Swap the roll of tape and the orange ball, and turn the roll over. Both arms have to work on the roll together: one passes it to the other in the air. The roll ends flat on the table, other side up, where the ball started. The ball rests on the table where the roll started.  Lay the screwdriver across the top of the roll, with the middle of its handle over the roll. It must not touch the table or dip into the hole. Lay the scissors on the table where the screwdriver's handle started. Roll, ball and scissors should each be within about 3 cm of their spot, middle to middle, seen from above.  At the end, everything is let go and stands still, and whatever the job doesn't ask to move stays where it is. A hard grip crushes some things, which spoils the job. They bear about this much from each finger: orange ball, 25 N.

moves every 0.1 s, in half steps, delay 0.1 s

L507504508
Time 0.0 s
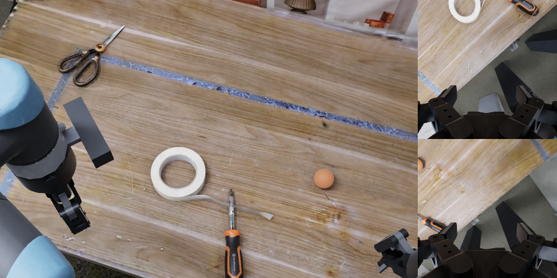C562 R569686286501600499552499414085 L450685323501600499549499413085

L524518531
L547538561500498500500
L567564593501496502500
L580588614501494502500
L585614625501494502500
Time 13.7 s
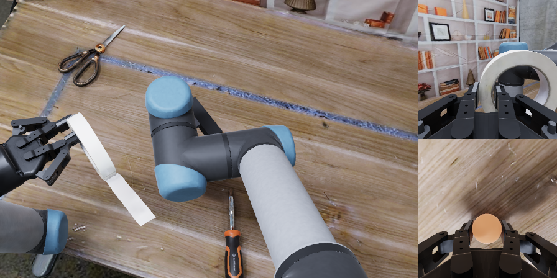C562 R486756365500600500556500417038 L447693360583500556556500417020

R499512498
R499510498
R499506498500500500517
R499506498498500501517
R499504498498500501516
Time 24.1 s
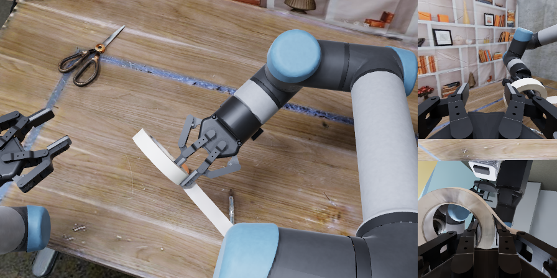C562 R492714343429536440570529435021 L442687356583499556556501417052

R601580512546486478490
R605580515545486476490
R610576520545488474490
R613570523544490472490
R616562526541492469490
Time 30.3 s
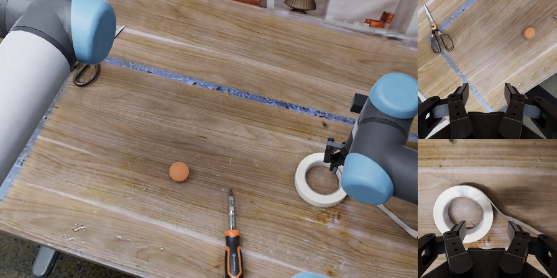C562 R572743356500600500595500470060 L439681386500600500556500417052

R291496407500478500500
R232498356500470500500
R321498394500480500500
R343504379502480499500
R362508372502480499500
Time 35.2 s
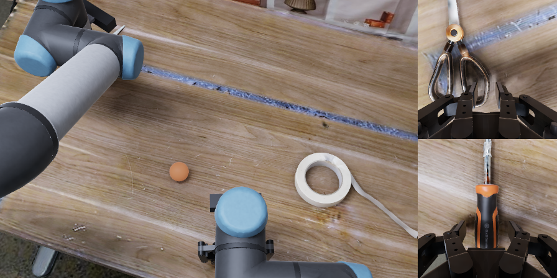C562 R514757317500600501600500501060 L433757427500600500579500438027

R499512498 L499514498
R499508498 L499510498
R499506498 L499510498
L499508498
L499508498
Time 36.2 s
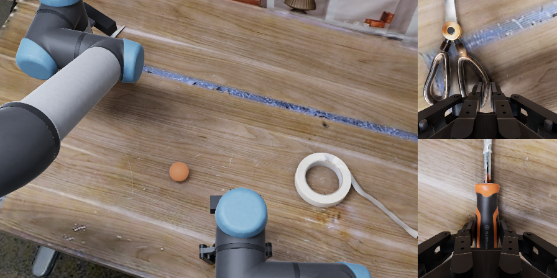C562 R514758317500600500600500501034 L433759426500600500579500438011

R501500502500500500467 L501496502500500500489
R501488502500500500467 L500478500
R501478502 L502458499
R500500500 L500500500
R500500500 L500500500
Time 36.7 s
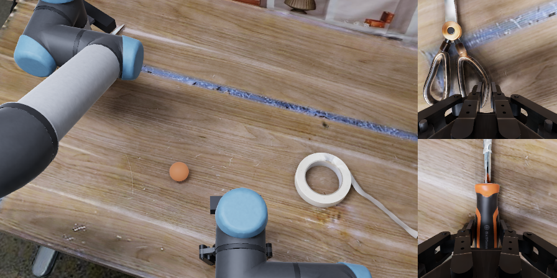C562 R514756316500600499600500501034 L433756426500600499579500438011

R499510498 L500504500
R500494500 L502482499
R500506500 L501470498
R500506500 L501484498
R499494504 L505484503
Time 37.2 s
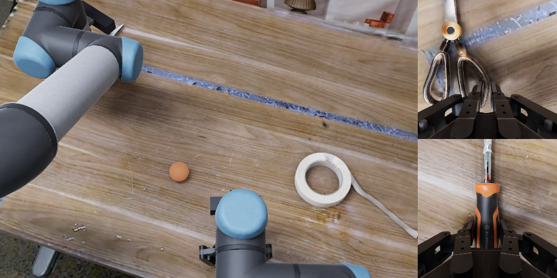C562 R513758316500600499600500501034 L433756426500600500579500439011

R500500500 L500500500
R500500500 L500500500
hold
R500496500 L503496503
L502496501
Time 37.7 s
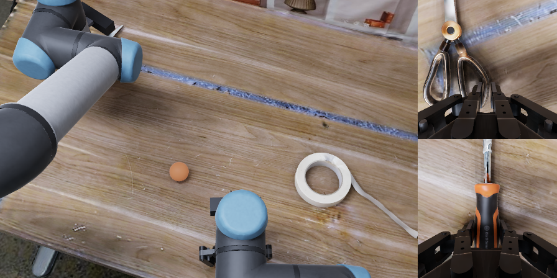C562 R513758316500600499600500501034 L433757425500600499579500439011

L502496501
R500488500 L502478501
R500478500 L504458501
R509458510 L515424487
R518446520 L526406474
R535436535 L541396455
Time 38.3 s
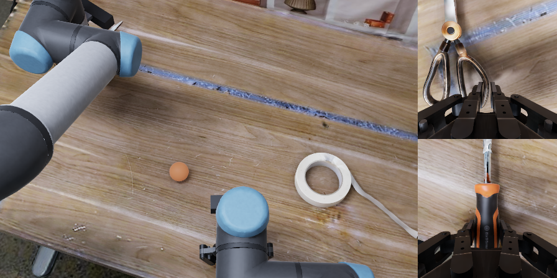C562 R515752317500600499600500501034 L434747423500600499579500439011

R544434543 L548400442
R550434548 L550406437
R547436545 L548410438
R538448537 L540428451
R529460529 L530442462
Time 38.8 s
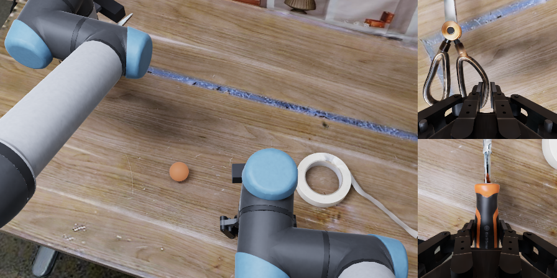C562 R524740325500600499600500501034 L443730411500600499579500439011

R515478514 L517468480
R507488508 L508484491
R503496503 L504494499
R503496503 L502494499
L502494499
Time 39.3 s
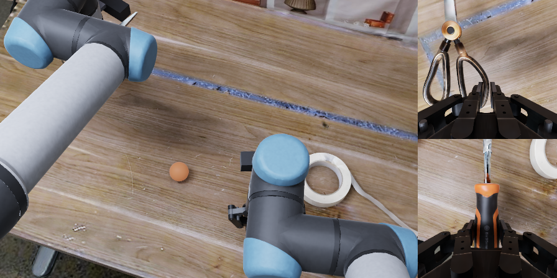C562 R526736327500600499600500501034 L446725408500600500579500439011

L502494499
L502494499
L502496499
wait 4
R517502522500504500490
R564510575500516500490
R627524634500530500490
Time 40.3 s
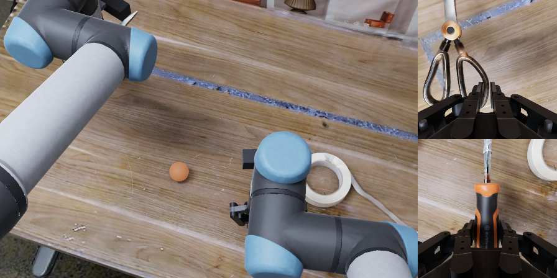C562 R530736332500600500600500498034 L446724408500600500579500438011

R675540663500538500490
R681550647500536500490
R635546598500526500490
R564528541498512501490
R515512508
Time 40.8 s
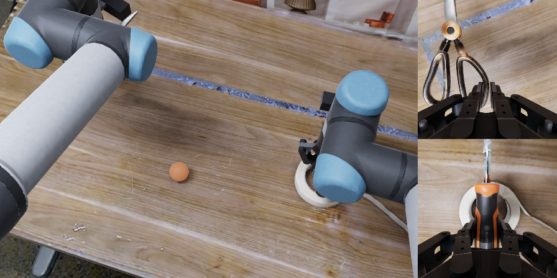C562 R562743359500600500597500476034 L446724408500600500579500438011

R499506498
R499506498
R499506498
R498506499
R498506499
R498504501
R500504500
R499504498
R498504499
R498504499
hold
R499504498
R498504499
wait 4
L514502490500506500490
L550508464500524500490
L598518423500548500490
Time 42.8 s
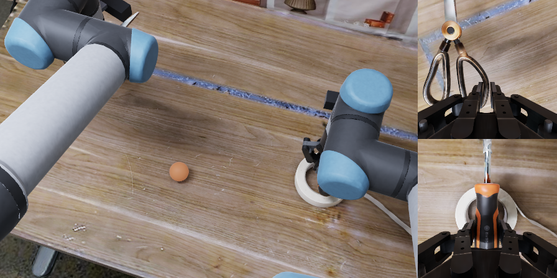C562 R562744360500600500597500475034 L449725405500600500576500435011

L640530380500572500490
L659538338500590500490
L657546306500604500490
L639550284500612500490
L610554274500614500490
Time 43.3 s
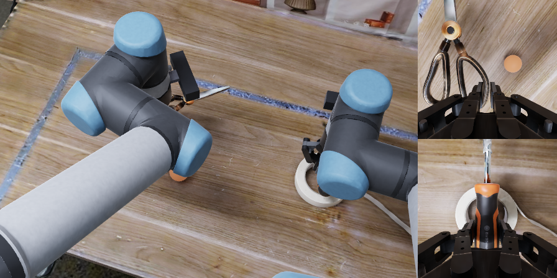C562 R562744360500600500597500475034 L483734368500600500515500401011

L577554281502610499490
L545552299502600499490
L521546331500588500490
L504536374500568500490
L498522423500542500490
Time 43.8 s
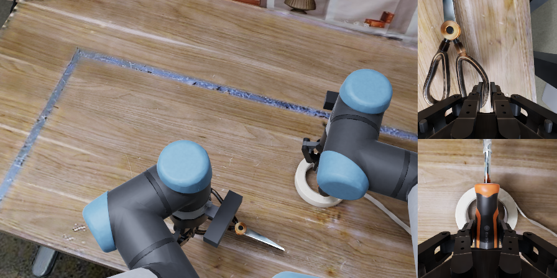C562 R562744360500600500597500475034 L493745324500600500442500418010

L499510467500518500490
L500502494
hold
hold
hold
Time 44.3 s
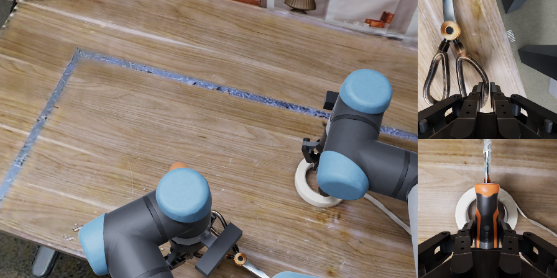C562 R562744360500600500597500475034 L493746320500600500436500423010

R500508500 L500512500
R500514500 L500524500
R500514500 L498524501
R500514500 L498524501
R500516500 L498528499
R500514500 L498526499
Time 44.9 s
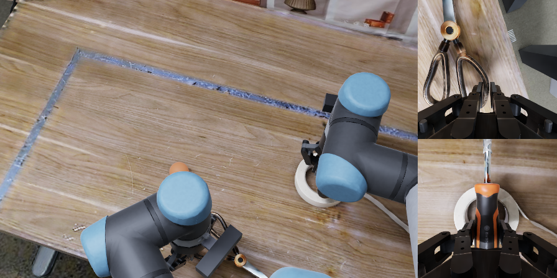C562 R562748360500600500597500475034 L493751320500600500436500423010

R500512500 L498526499
R500514500 L498530499
R500514500 L498528499
R500510500 L498518499
R500508500 L498512501
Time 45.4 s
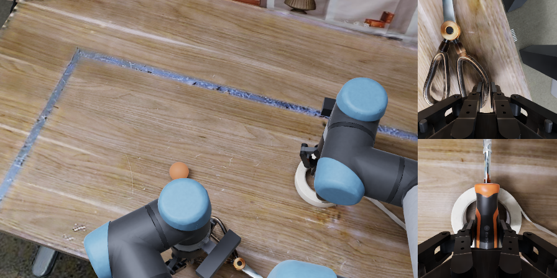C562 R562751360500600500597500475034 L493756320500600500436500423010

R500508500 L498512499
R500508500 L498512499
R500504500500500500540 L498508499500500500517
R500502500500500500540 L498508501500500500517
R500500500500500500540 L498506499500500500517
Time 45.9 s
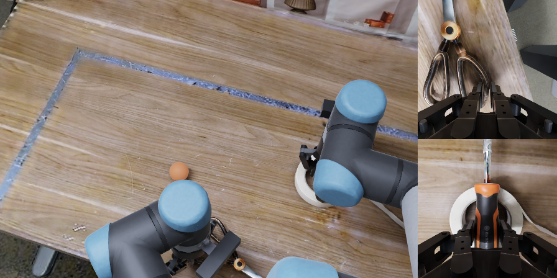C562 R562752360500600500597500475041 L493757320501600500436501423019

R500500500500500500540 L498504499501500502508
R500484500500500500533 L498488499
R500468500500500500522 L498470501
R501438502502500499510 L500440500
R501416502 L501420502
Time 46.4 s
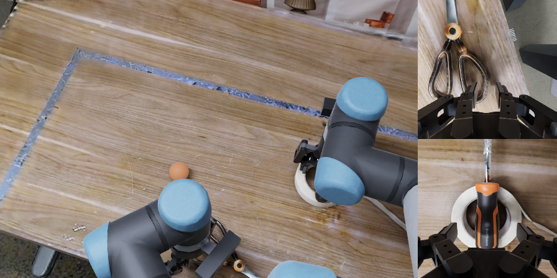C562 R562748359500600499597500475085 L493753320500600500436500423027

R501400504 L502406501499500498540
R501398504 L502406501499500498540
R501416504 L502424501500500500540
R501434502 L501442502500500500540
R501464502 L501470502500500500533
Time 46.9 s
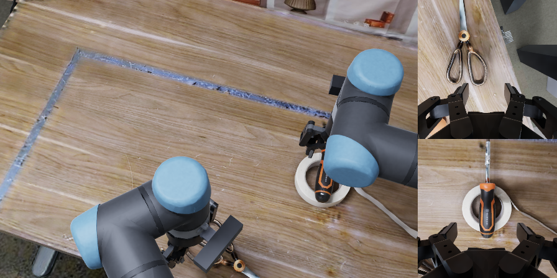C562 R562730359500600500597500475085 L493734320500600500436500423063

R501480502 L502486501500500500521
R501490502 L502498501502500499510
R501492502
R501494502
R501494502
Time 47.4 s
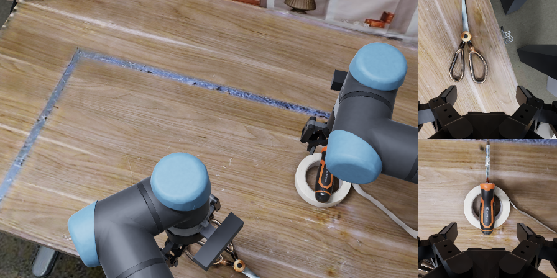C562 R562728360500600500597500475085 L493733320500600500436501424085

R501496502
R501496502
R501496502
R501496502
R501496502
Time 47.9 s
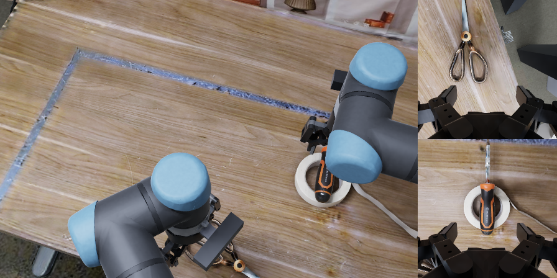C562 R562727360500600500597500475085 L493733320500600501436501424085

hold
hold
hold
hold
hold
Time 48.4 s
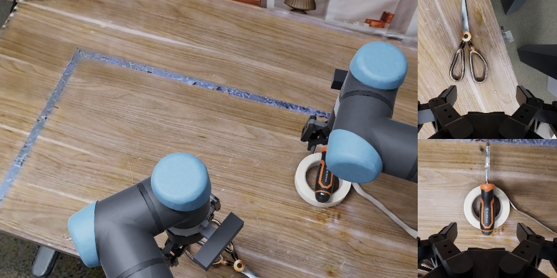C562 R562727360500600500597500475085 L493733320500600501436501424085

hold
hold
hold
hold
hold
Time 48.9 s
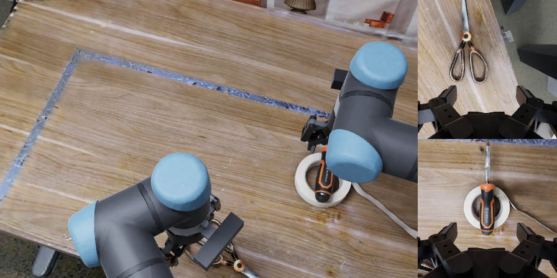C562 R562727360500600500597500475085 L493733320500600501436501424085

done
